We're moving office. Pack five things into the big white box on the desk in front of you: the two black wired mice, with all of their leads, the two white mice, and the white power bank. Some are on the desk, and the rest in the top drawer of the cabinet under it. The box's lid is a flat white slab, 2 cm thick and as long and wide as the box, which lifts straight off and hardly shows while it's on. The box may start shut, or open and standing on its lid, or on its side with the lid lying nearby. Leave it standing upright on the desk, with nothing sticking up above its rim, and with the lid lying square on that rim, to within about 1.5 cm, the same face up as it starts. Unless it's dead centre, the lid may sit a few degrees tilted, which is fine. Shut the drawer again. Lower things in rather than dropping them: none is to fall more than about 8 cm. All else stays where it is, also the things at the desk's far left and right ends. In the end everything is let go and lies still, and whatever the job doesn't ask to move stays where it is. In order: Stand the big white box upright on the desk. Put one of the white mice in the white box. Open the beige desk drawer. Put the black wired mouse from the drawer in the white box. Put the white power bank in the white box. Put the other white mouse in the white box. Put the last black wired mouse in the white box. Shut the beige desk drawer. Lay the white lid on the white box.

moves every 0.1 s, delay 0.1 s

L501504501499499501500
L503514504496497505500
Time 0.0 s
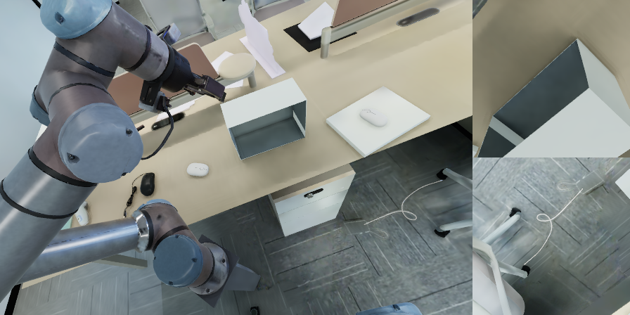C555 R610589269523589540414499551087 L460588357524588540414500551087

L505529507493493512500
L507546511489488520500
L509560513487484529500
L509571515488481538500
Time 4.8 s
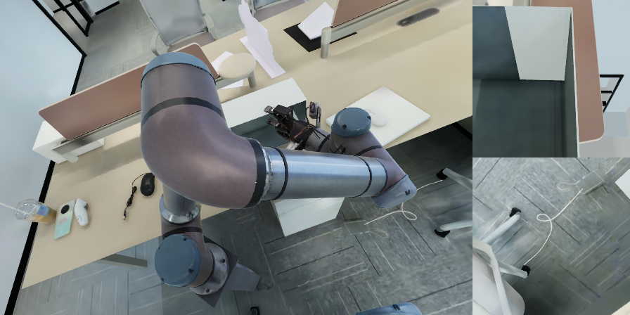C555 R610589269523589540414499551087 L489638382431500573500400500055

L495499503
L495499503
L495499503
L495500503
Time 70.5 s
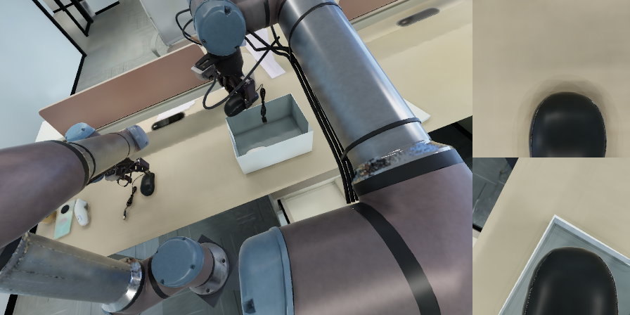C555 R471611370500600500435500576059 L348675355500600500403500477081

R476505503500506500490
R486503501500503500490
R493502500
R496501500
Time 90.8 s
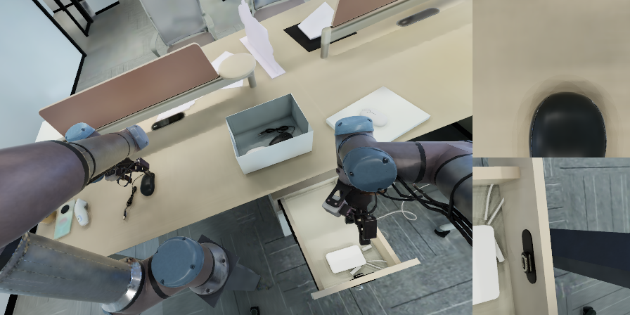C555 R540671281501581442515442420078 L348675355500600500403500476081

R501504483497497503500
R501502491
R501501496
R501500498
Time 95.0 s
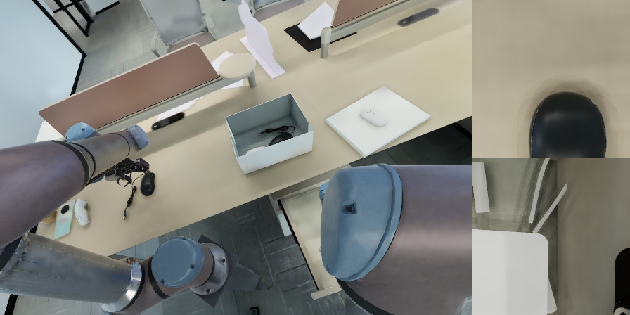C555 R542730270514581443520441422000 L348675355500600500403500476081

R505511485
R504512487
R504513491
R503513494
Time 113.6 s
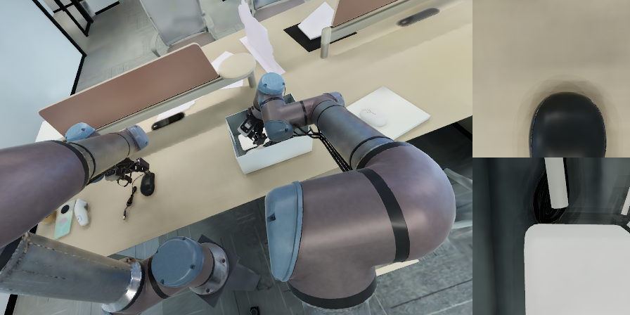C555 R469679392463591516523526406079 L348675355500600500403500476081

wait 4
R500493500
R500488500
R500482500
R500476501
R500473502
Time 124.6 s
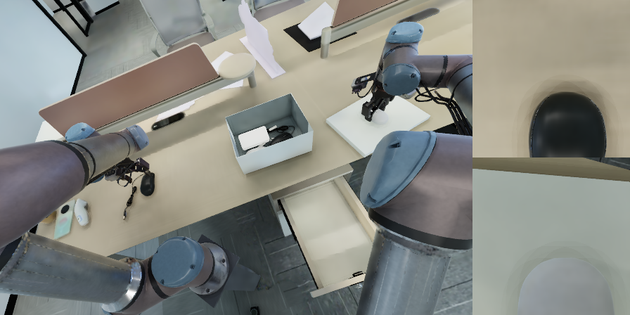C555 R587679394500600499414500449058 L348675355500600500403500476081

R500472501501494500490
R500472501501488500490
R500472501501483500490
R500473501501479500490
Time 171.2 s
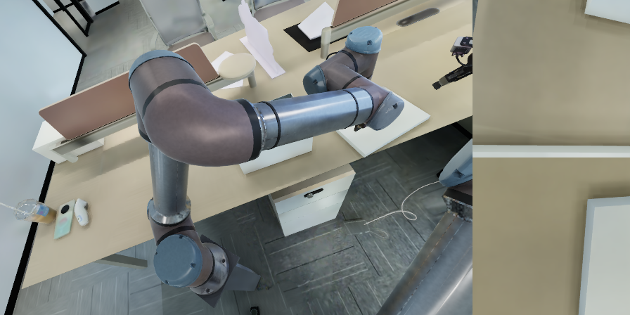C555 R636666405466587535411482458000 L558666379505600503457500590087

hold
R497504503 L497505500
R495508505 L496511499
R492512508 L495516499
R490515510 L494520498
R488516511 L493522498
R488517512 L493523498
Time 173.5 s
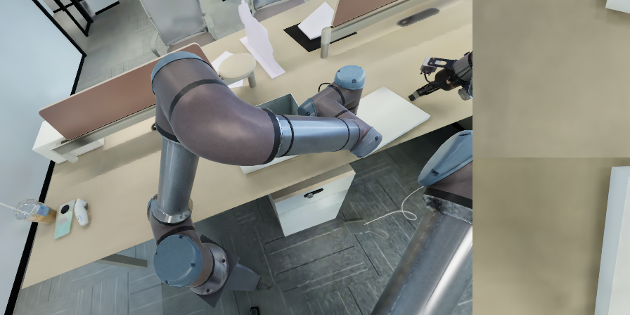C555 R627687413466587535411482458000 L554691378505600503457500590087

R487499495 L512501507
R490499497 L508501505
R494493498 L505495503
R494488499 L504488503
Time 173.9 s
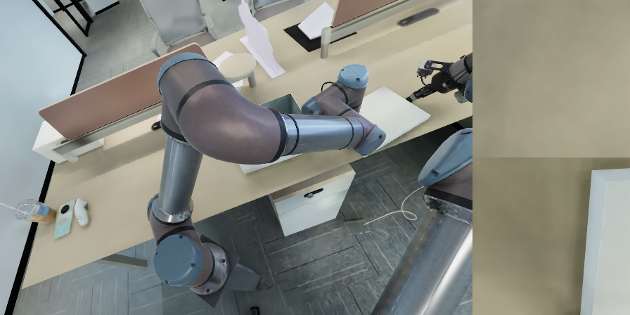C555 R625687412467587536411483458000 L556692379504600502457500590087

R494484499 L504482502
R494481499 L504477502
R494479500 L504472503
R494478500 L505471503
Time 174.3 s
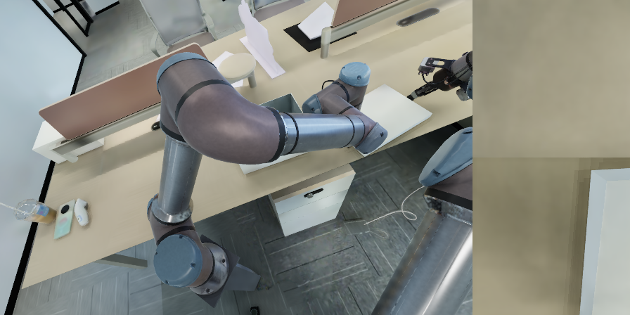C555 R625683412467587536411483458000 L556689379504600502457500590087

R494477500 L505471503
R494477500 L505471503
R494482500 L504476503
R494488500 L504482503
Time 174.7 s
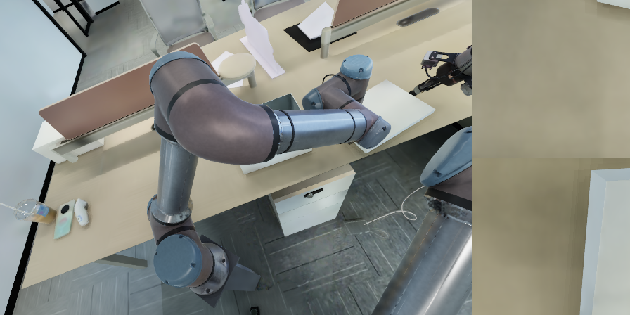C555 R625677412467587536411483458000 L556684379504600502457500590087

R494493500 L504487503
R494497500 L504491502
R494499500 L504493503
R494499500 L504494503
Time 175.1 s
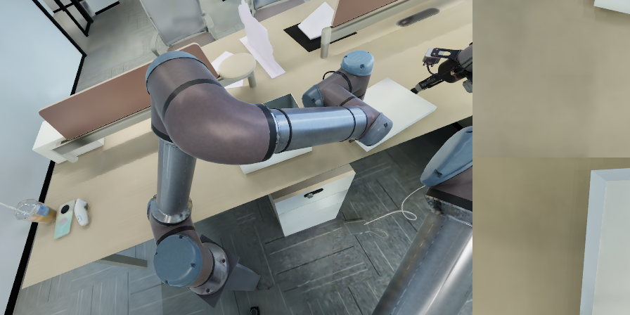C555 R625676412467587536411483458000 L556682379504600502457500590087

R494500500 L504494503
R494500500 L504494502
R494500500 L504494503
R494500500 L504494503
R494500500 L504494503
R494500500 L504494503
R494500500 L504494503
R494500500 L504494502
R494500500 L504494502
R494494500 L504488502
R494488500 L504483503
R494482500 L504477503
R494478500 L504473503
R494476500 L504471503
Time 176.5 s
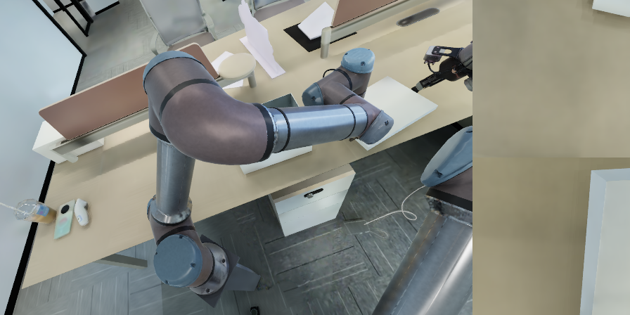C555 R625673412467587536411483458000 L556679379504600502457500590087

R494475500 L504470502
R494475500 L504470502
R494476500 L504471502
R494476500 L504471502
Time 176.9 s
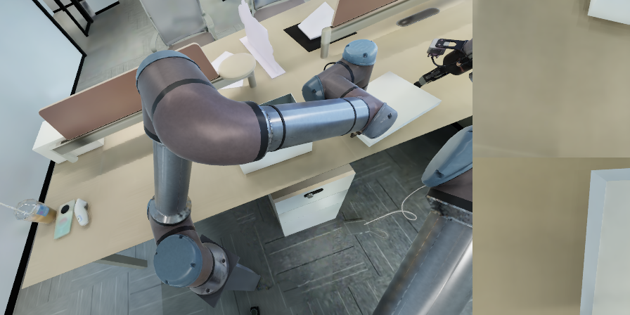C555 R625667412467587536411483458000 L556673379504600502457500590087

R494476500 L504471502
R494476500 L504471502
R494475500 L504470502
R494475500 L503470502
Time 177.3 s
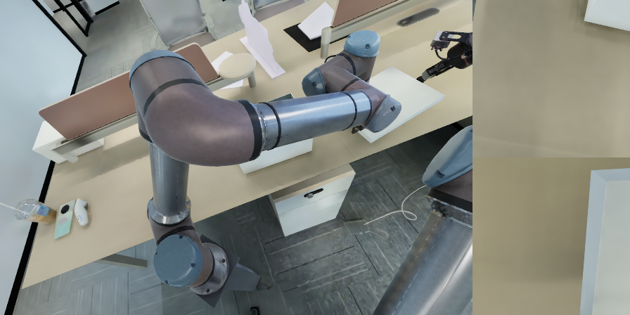C555 R625662412467587536411483458000 L556667379504600502457500590087

R494476500 L503471502
R492476499 L502471502
R491477499 L500472502
R488477499 L497473502
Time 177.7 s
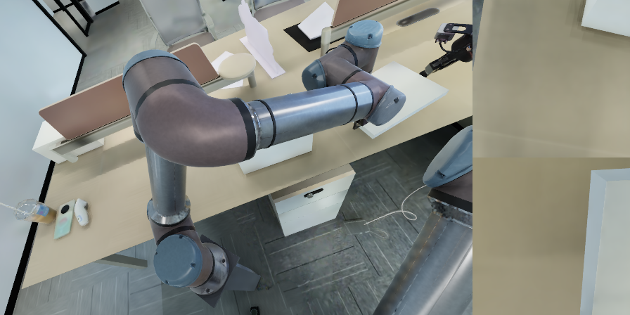C555 R625656412467587536411483458000 L556661378504600502457500590087

R485478499 L494474503500501499500
R481480499500500501500 L490476503
R478482498 L487478503
R476485497500501501500 L484481502501502499500
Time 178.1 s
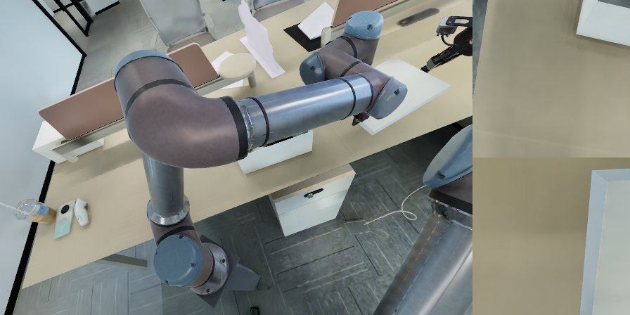C555 R623651411467587536411483458000 L554656379503600502457500590087

R474489497 L482484502
R471493497 L480489501
R470495496500501501500 L478492501
R469497496 L478494502501502499500
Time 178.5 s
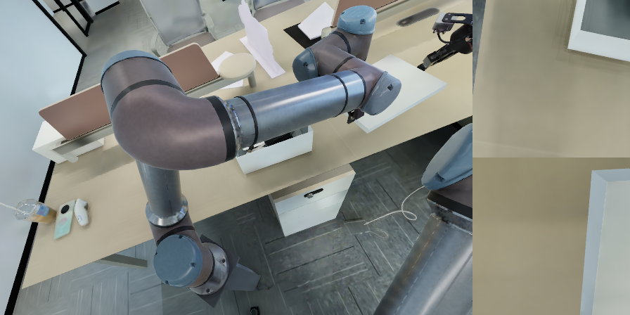C555 R618648411467587537410483459000 L549654379503600502458500591087

R470498496 L478495502
R470499496499501500500 L478496502
R469499496 L478496502
R469500496 L477496502500502498500
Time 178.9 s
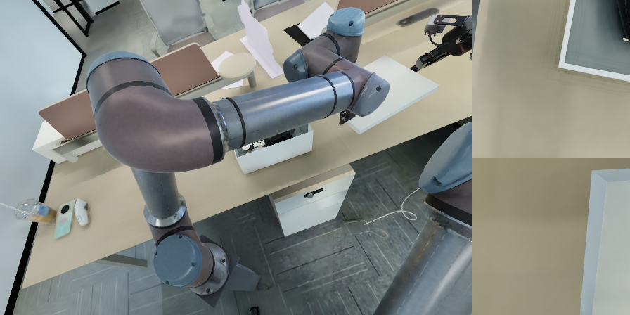C555 R613648410467587537410483460000 L543653378503600502459500591087

R471500496499501501500 L479496502
R471500496 L479496502
R471500496 L479496501
R470500496500501501500 L479496501501502499500
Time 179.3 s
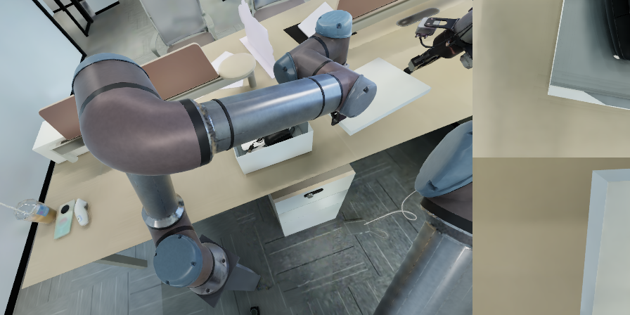C555 R607648409468587537409483462000 L537653379504600501460500592087

R470500496 L478497501
R469500496 L478497501
R469500496500501500500 L478497502
R469500496 L478497502501502499500
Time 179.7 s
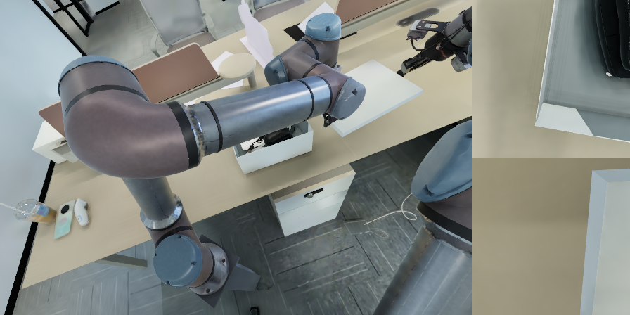C555 R602648408468587538409483462000 L531653378504600501461500592087

R471500496 L479497502
R471500496499501501500 L479497502
R471500496 L479497502
R470500496499501501500 L479497502501502498500
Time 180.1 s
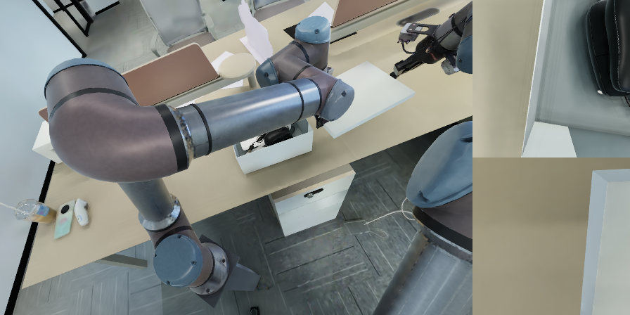C555 R597648407469587538408483464000 L526653378503600501462500593087

R470500496 L478497502
R469500496500501501500 L478497502
R469500496 L478497501
R469500496 L478497501500502499500
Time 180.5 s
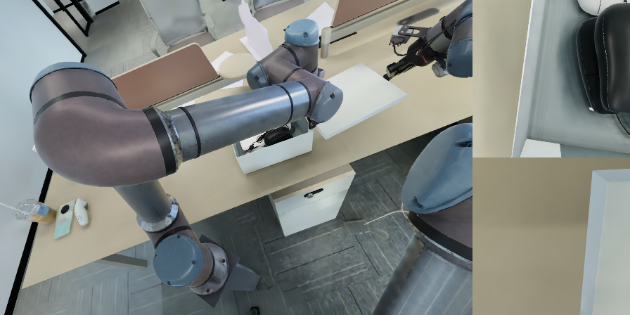C555 R591648407469587538408483465000 L520653379504600502463500593087

R471500496500501501500 L480497501
R471500496 L480497501
R470500496 L479497501
R470500495500501501500 L478497501501502499500
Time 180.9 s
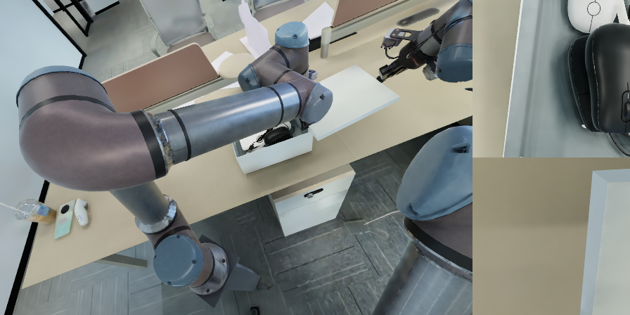C555 R586648406470587539408483466000 L514653379504600501464500593087

R469500495 L478497501
R469500495499501500500 L478497501
R469500495 L478497501501502498500
R469501495499501500500 L478497501
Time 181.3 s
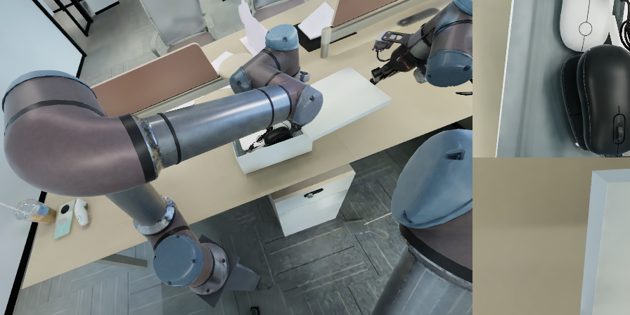C555 R580648405470587539407483467000 L508653378504600501466500594087

R470501496 L479497501
R471501496 L480497501500502499500
R470500496500501501500 L480497501
R470500495 L479498501
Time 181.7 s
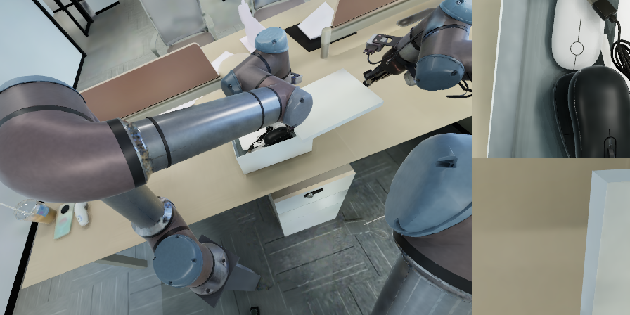C555 R575648404471587539407484468000 L502653379504600501467500594087

R469500495 L478498501500502499500
R469500495 L478498500
R468500495500501501500 L478498500
R469500495 L478498500501502498500
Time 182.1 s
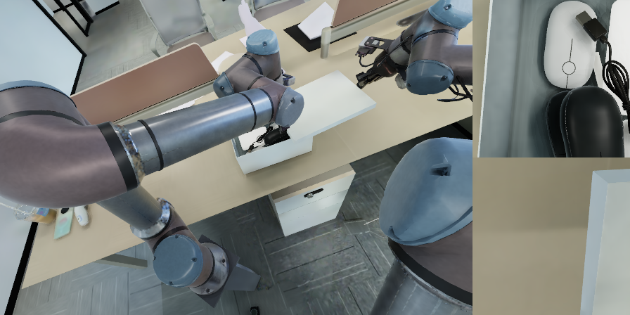C555 R569648403471587540406483469000 L497653378504600501468500595087

R470500495 L479497501
R470500495 L480497501
R470500495499501501500 L479497501501502499500
R470500495 L479497501
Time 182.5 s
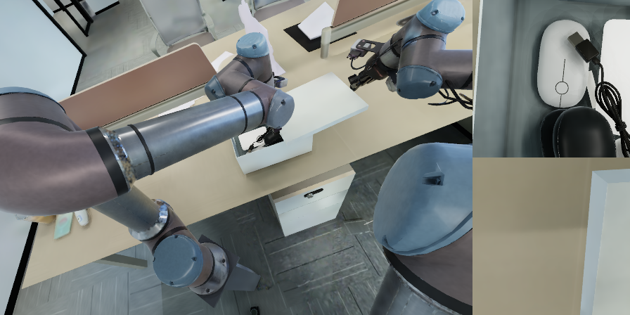C555 R563648402472587540406483470000 L491653378504600501469500595087

R470500495 L479498501
R469500495500501501500 L478498501501502499500
R469501495 L478498501
R469501495 L477498501500502499500
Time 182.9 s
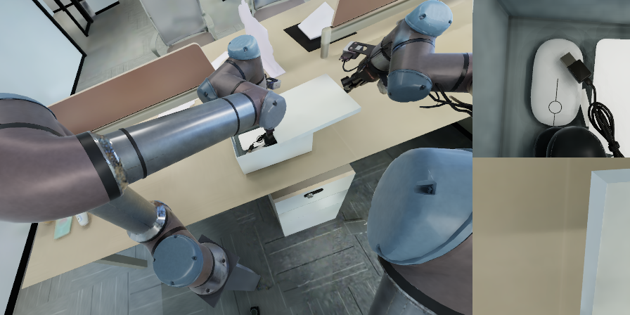C555 R558648402472587541406483472000 L485653378504600501470500595087

R470500495 L479497501
R470500495500501500500 L479497501500502499500
R470500495 L479498501
R469500495 L479498500500502499500
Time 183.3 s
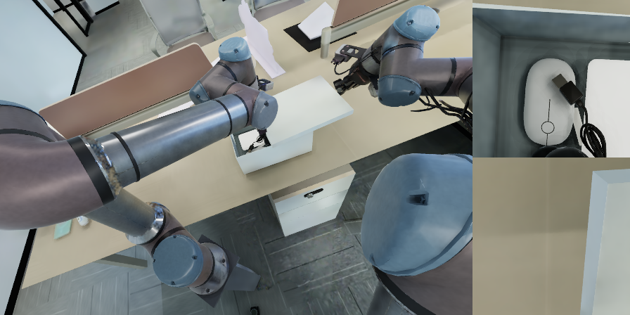C555 R553648401473587541405483473000 L479653379504600501471500596087

R469500495 L478498500
R469500494499501501500 L478498500501502499500
R469500494 L478498500
R469500494 L478498500501502499500
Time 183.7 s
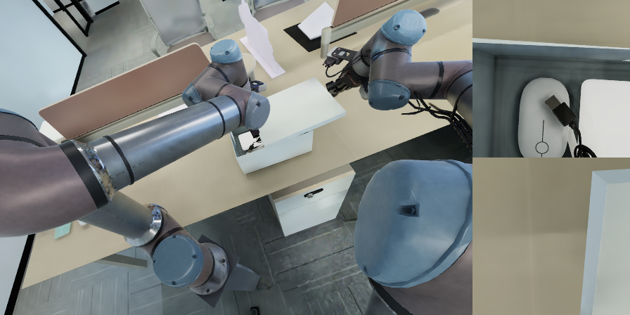C555 R547648400474587541405484474000 L473653378504600501472500596087

R470500495 L479498501
R470500495500501501500 L479498501501502498500
R470500495 L479498501
R470500494 L479498501500502499500
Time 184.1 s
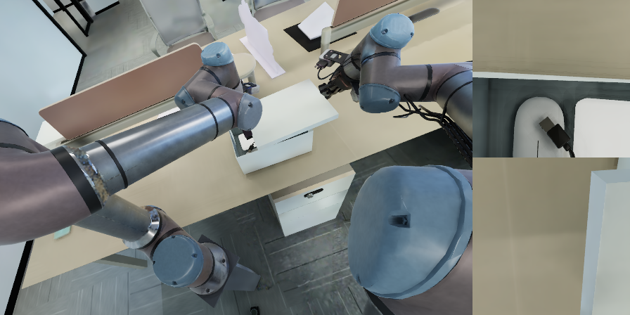C555 R541648399474587541405483475000 L467653378504600501473500596087

R470500494 L479498501
R469500494500501501500 L478498501500502499500
R468500494 L478498500
R468500494 L478498500500502499500
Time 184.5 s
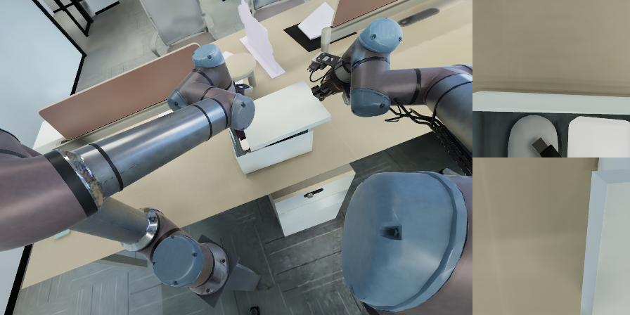C555 R536648398474587542404483476000 L462653379504600501474500597087

R470500494 L479498500
R470501494500500501500 L480499500501502499500
R470502494500501500500 L480500500
R470503494 L479501500501502499500
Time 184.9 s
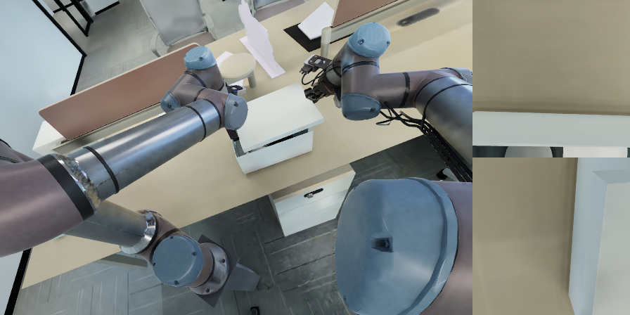C555 R530648397475587542404483477000 L456653378504600501476500597087

R471503495 L480501501
R474508495 L484506501
R478512496 L487510501
R483513497 L493512501
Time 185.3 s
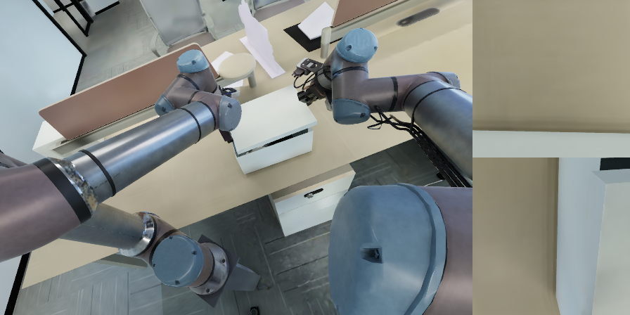C555 R525649397476587543404484478000 L451655378504600501476500597087

R486514497 L496511501
R489514497 L499511501
R491513497 L501509501
R497510499 L497507500
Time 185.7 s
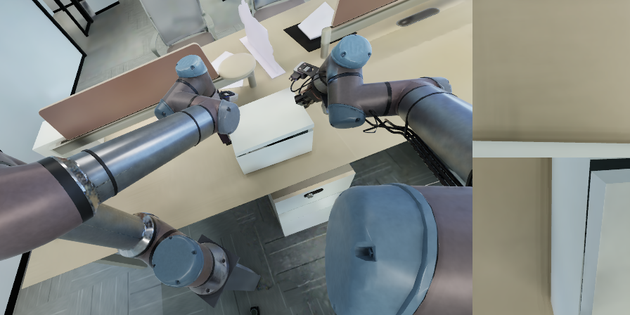C555 R524652396476587543404484478000 L449657378504600501477500597087

R502507500 L493504499
R505503501 L490499498
R509499502 L487496497
R510491502 L489489497
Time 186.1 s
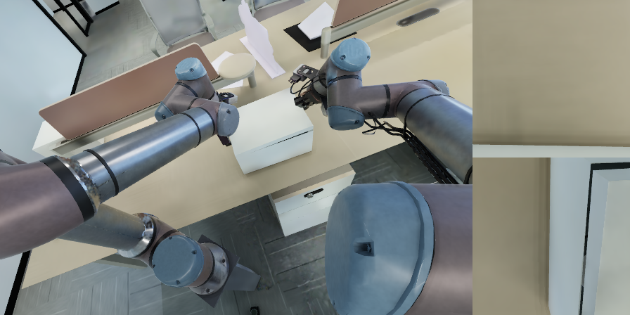C555 R524654396475587542404483478000 L448658378505600502477499597087

R508484502 L492484497
R505480501 L495480498
R503475501 L497476500
R502475500 L498476500
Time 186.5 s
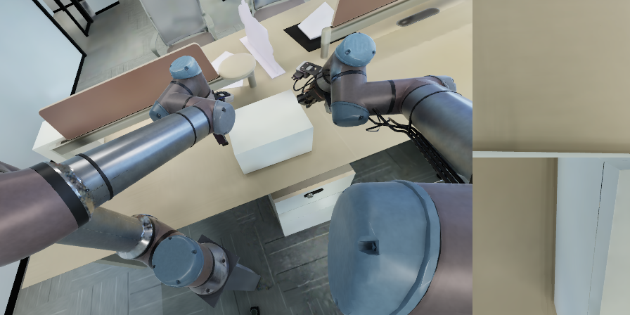C555 R526651397475587542404483478000 L446655378504600501477500597087

R502475498 L496476499
R503476495 L495476499
R503476492 L493476498
R503480492 L493480498
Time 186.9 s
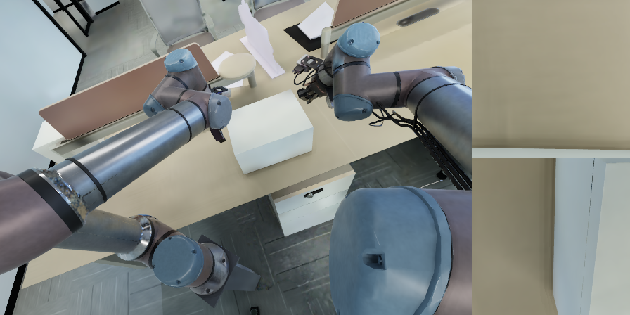C555 R526645396475587542404483478000 L445649377504600501477500597087

R503481492500500501540 L493480498
R503482491500500501540 L493481498
R504482490500500501540 L492480498
R504480489500500500540 L492478498
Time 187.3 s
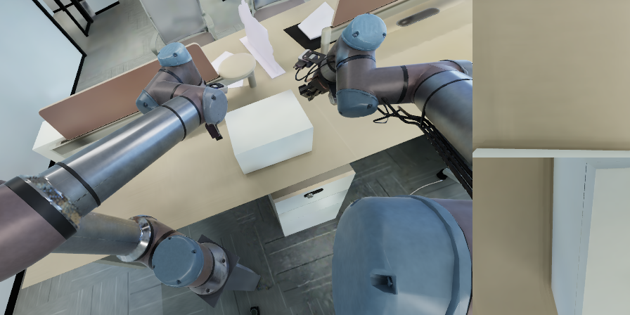C555 R527640394474587542404483478017 L443645377504600501477500597087

R504479488500500500540 L491477498
R504482490500500500540 L492480498
R503487492500500500540 L494485499
R502492495500500500540 L496490499
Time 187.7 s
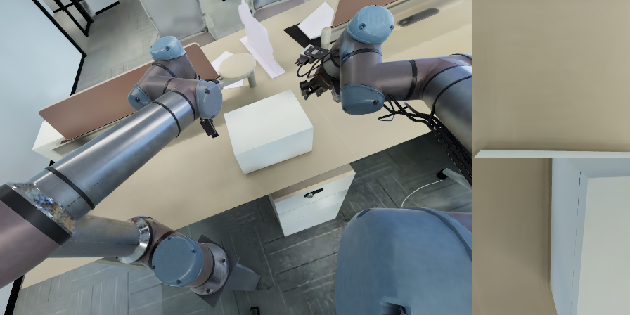C555 R528636392474587542404483478056 L442640376504600501477500597087

R501495497500500500532 L498494500
R500498498500500500516 L499497500
R500499499500500500508 L500498500
R500499499500500500507
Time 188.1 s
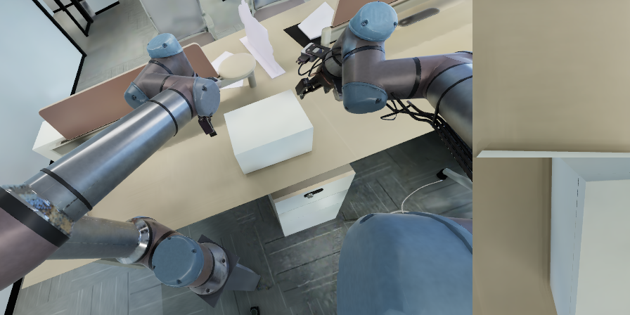C555 R528635391474587542404483478087 L441639376504600501477500597087

hold
hold
hold
hold
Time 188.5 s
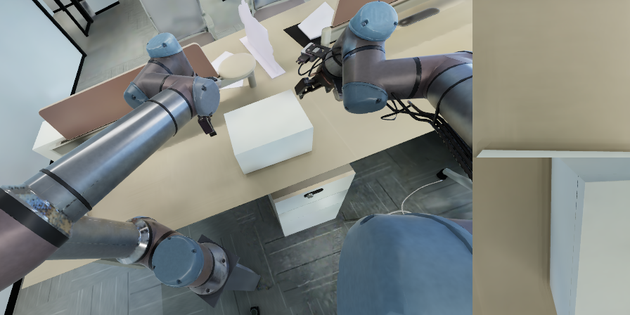C555 R528635391474587542404483478087 L441639376505600502477500597087

hold
hold
hold
hold
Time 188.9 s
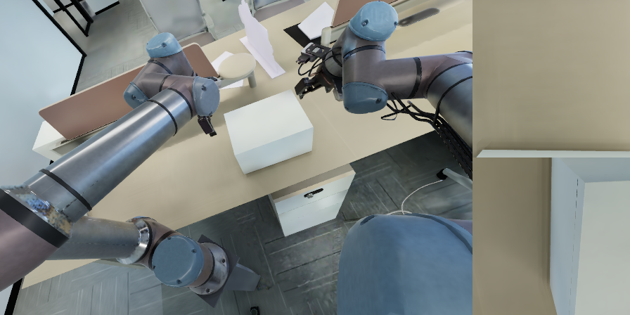C555 R528635391474587542404483478087 L441639376505600502477500597087

hold
hold
hold
hold
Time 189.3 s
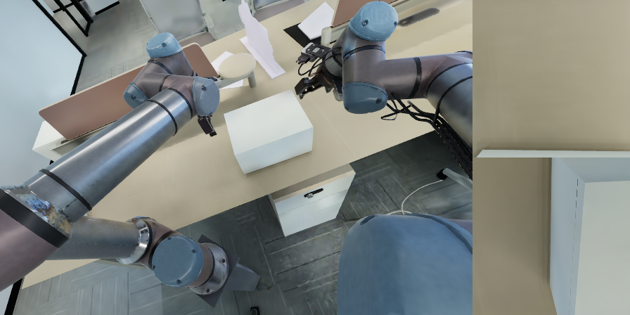C555 R528635391474587542404483478087 L441639376505600502477500597087

done
